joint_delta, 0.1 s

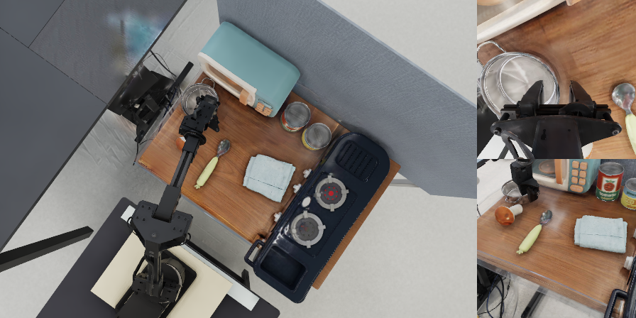R joints 20 38 -14 6 62 -142, 398 162 32, 4 9 -100, -36 -93 -10, 36. Camera 316 -1 920, 4 4 -100, 60 -80 0

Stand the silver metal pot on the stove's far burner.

R500513514505475504464
